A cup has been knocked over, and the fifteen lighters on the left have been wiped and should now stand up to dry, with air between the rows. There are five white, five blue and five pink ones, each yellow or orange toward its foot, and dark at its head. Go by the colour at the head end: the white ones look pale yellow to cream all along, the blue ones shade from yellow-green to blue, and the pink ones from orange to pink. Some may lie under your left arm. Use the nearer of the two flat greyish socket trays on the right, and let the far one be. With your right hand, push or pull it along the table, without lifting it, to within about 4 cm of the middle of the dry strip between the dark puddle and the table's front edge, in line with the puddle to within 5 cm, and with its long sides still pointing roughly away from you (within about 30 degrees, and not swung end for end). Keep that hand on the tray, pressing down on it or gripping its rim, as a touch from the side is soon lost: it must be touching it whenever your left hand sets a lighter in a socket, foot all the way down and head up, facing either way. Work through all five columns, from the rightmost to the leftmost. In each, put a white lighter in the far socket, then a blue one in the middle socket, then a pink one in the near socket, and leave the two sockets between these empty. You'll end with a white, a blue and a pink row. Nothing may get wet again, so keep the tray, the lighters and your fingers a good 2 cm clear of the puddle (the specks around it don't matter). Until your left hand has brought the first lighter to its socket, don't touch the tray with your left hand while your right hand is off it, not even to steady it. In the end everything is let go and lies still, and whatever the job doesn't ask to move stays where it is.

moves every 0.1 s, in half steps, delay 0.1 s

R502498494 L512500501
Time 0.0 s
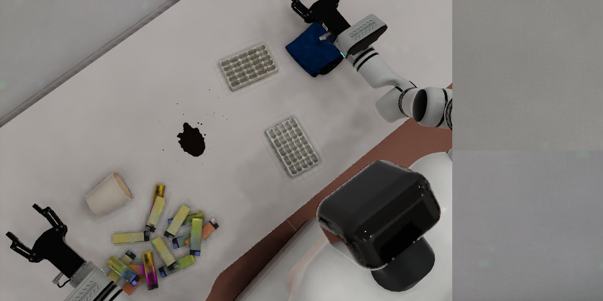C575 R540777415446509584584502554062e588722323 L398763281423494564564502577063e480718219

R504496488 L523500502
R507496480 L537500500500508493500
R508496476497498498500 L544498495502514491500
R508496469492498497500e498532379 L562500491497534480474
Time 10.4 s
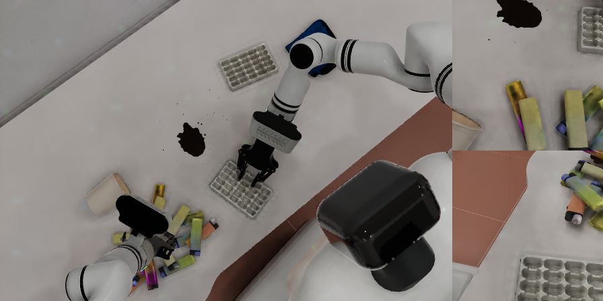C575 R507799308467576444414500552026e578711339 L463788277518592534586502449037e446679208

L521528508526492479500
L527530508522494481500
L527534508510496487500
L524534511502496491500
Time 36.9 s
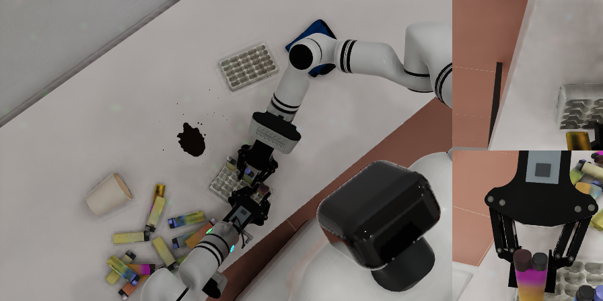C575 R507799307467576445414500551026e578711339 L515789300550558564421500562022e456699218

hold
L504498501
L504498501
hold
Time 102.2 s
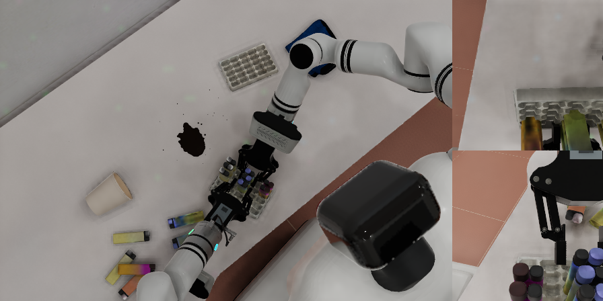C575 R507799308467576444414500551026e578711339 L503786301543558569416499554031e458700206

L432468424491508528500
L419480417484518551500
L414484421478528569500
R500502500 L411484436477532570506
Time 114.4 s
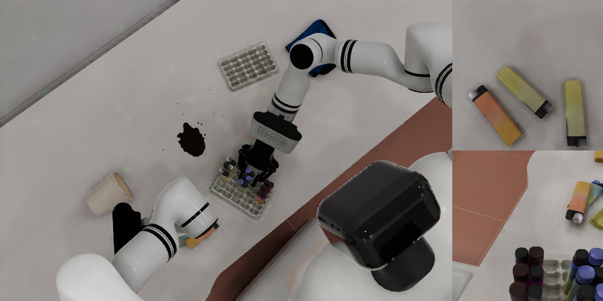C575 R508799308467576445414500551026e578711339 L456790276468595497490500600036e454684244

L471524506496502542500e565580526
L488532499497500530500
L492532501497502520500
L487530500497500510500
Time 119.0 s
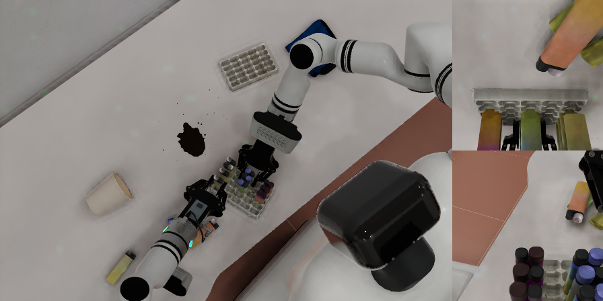C575 R508799308467576445414500551026e578711339 L492784304542558570414500551022e466707201

L505508506
L504506508
L502508504
L502506501
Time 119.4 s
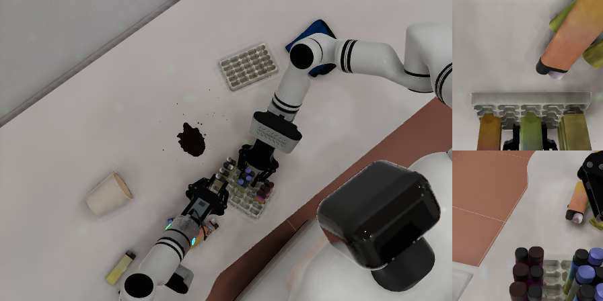C575 R508799308467576444414500551026e578711339 L492786305541559570414499551022e466708202

L502506501
L502506501
L502506501
L500506500
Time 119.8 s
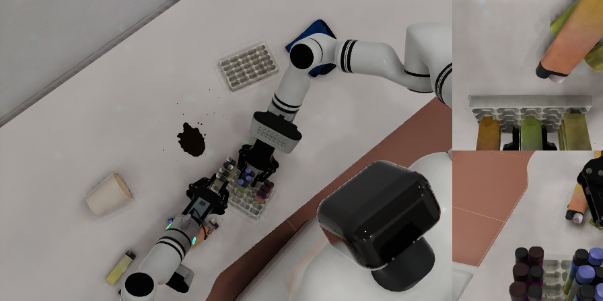C575 R508799308467576444414500551026e578711339 L493787306541559570414499551022e467709203

L500508500
L500510500
L499510502
L499510502
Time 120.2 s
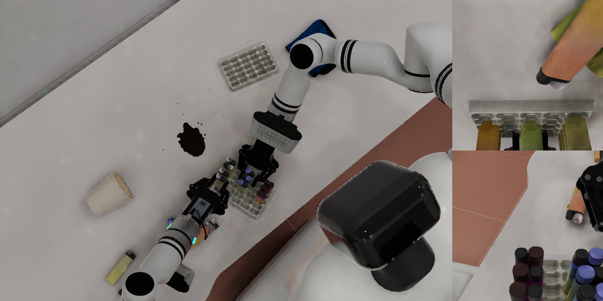C575 R508799308467576444414500551026e578711339 L493789306541559570414499551022e468710204

L500504503
R502502501 L500498503
L500498500
hold
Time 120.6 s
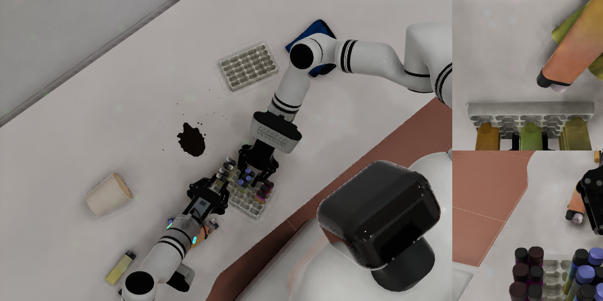C575 R508799308467576444414500551026e578711339 L493789306541559570414499551022e469710204

hold
hold
L500500500502500501514
R500504500 L500500500500500500510
L500500500500500500507
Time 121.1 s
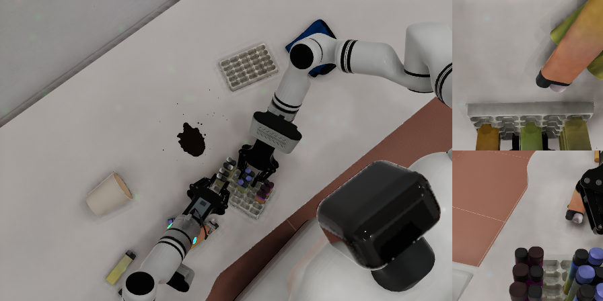C575 R508799308467576444414500551026e578711339 L493789306541559570414499551027e468710204

hold
L486482482
L472464467
L455468456506518522500
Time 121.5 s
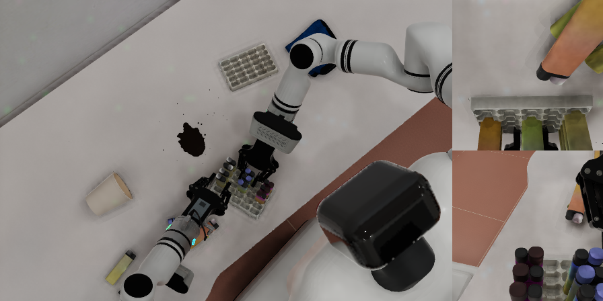C575 R508799308467576444414500551026e578711339 L492786304541558570414499552031e467708202

L452476457510534543500
L456486465513544552500
L465492474517554558500
R500502500 L469494482515556556500
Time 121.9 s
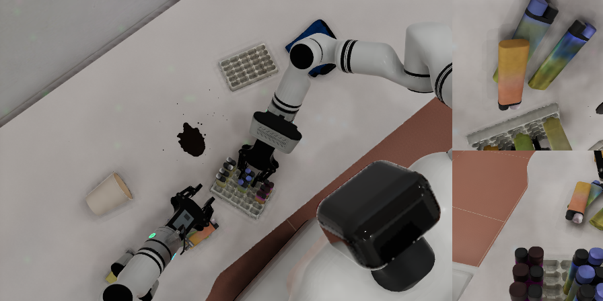C575 R508799308467576444414500551026e578711339 L484782297541564565437469571031e462702197

R500500500 L472494484515556554500
L471496486516560552500
L474500485516560552500
L472500487516560549500
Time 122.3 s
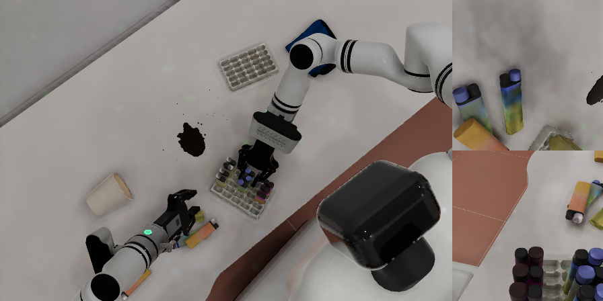C575 R508799308467576445414500551026e578711339 L478781294539573556490443582031e457697200

L475500486515564546500e475472524
L471502488514564545506e474472528
L470500490513564542506
L473502490513566542500
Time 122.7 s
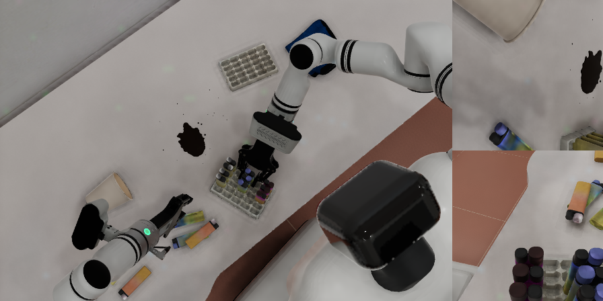C575 R508799308467576445414500551026e578711339 L474781291537580546548440564034e453693204

L473504490513568540500
L474506488512570537500
L476506489512568534500
L480506493510570533500
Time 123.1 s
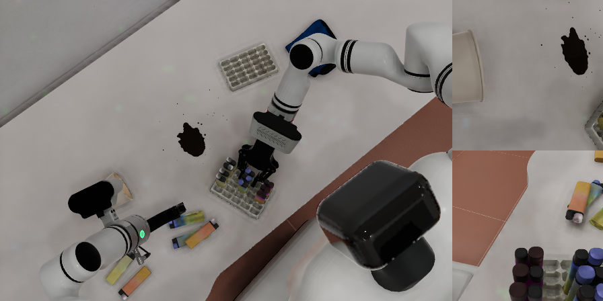C575 R508799308467576445414500551026e578711339 L468782288534587536587456521036e450690210

L480508493509572532500
L481506496510574527500
L482508494509574524500
L486510495508574523500
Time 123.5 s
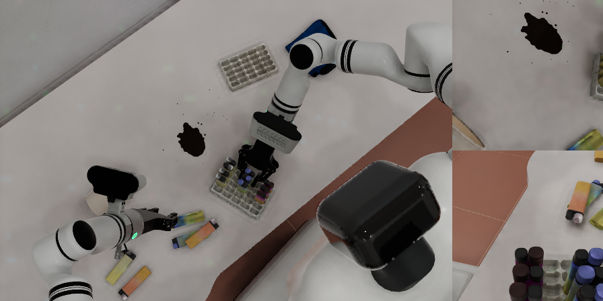C575 R508799308467576445414500551026e578711339 L464784286531592525592478466036e449688218

L486510495508574523500
L487508498508574519500
L488510496505572516500
L490512497503562512500
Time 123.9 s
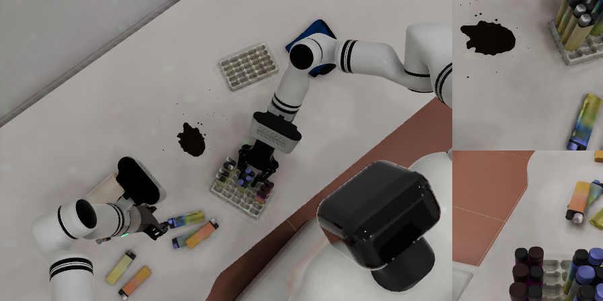C575 R508799308467576445414500551026e578711339 L460786285528595514560495420036e449686226

L493514500503554510500
L494516498502538507500
L498518499502526504500
L497512498499514502500
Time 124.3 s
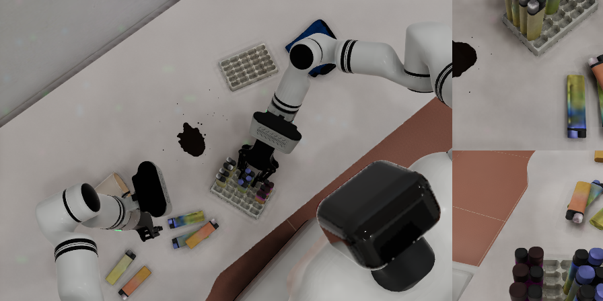C575 R508799308467576445414500551026e578711339 L458789284525596508529500404036e450687232

hold
hold
hold
hold
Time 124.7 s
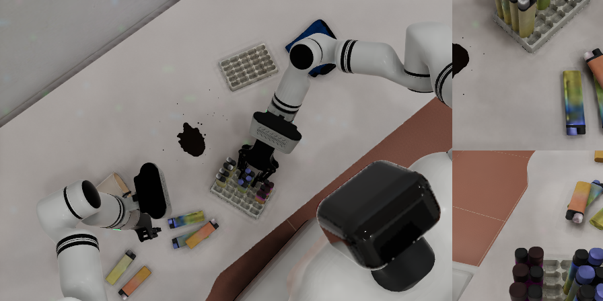C575 R508799308467576445414500551026e578711339 L458790284525597506525500403036e451688234

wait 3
L519506502502500494500
L538514503503498490500
L544524501505498484500
L543528502507500478500
L536530499503498482500
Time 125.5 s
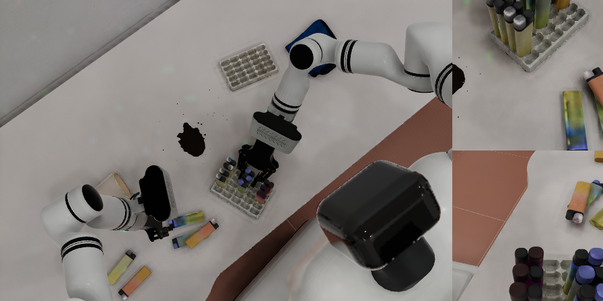C575 R508799308467576445414500551026e578711339 L465793285534594509524501403036e453691234

L533530502501498486500
L525528504500498493500
L520528503
L512522501
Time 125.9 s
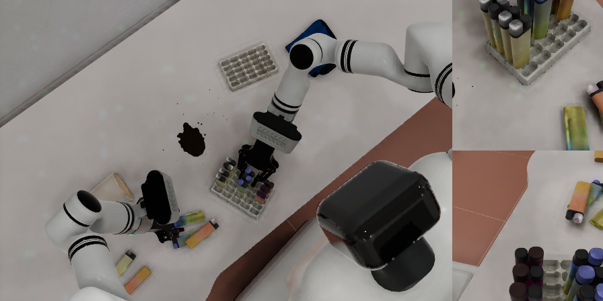C575 R508799308467576445414500551026e578711339 L470799286541591511526500403036e457695237

L504518498
L503508500500500500465
L502504501500500500465
L498502499500500500478
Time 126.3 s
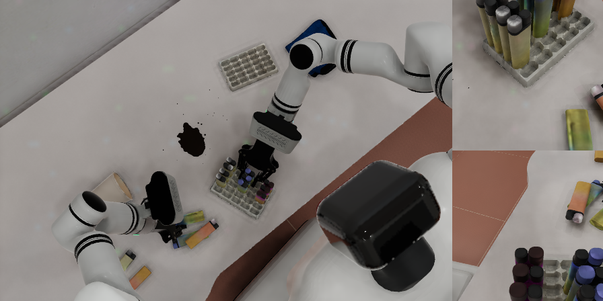C575 R508799308467576445414500551026e578711339 L471801286541591511526500403022e459697239

L498502499500500500479
L498502499500500500479
L498502499499500502479
hold
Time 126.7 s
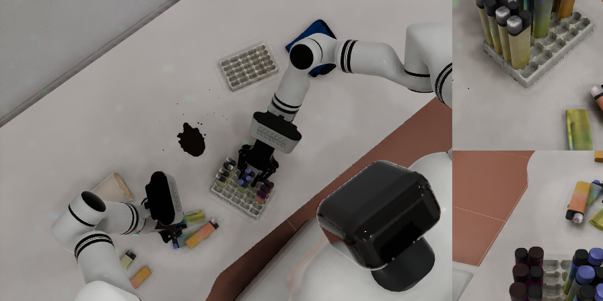C575 R508799308467576445414500551026e578711339 L471801286541590511526500403022e459697239

hold
L497502498
L497502498
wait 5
L498488499
L500474497
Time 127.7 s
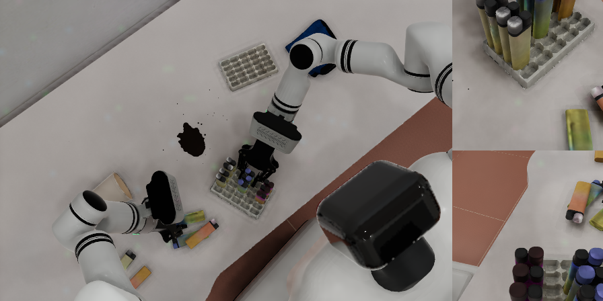C575 R508799308467576445414500551026e578711339 L471801286541591510525499403022e459696238

L509452502500488497490
L516438502496476495490
L514446501491452488490
L513458502485432484490
